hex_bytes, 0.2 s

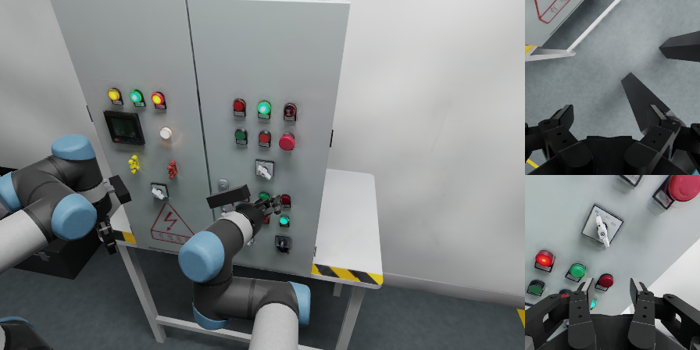R 9 552 607, 42 31 85, 84 -49 -23, 42. L -414 674 594, -1 100 -3, 58 -2 -81, 85. Camera 965, 0 61 79, 100 1 0

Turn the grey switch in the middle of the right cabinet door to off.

87D7EA8157FF91374D80F800800800800800800004
